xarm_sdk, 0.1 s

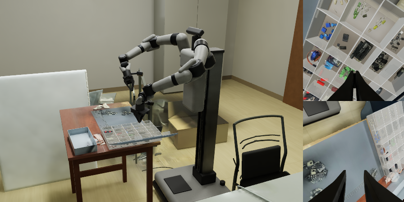R 382 -177 200, -10 56 -82, 36 79 49, 24. L 426 146 100, -2 -20 -98, -52 84 -16, 3. Camera 911 1702 823, -32 -88 -34, -94 34 0
right.set_servo_cartesian([381.8, -176.7, 200.3, 149.0, -16.1, 164.9])
right.set_gripper_position(229)
left.set_servo_cartesian([426.2, 146.4, 100.1, -170.5, -7.1, -149.3])
left.set_gripper_position(32)

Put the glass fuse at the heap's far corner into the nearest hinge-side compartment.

right.set_servo_cartesian([381.8, -176.6, 200.3, 149.2, -16.1, 164.9])
right.set_gripper_position(230)
left.set_servo_cartesian([415.7, 163.3, 103.0, -171.8, -5.4, -154.2])
left.set_gripper_position(0)
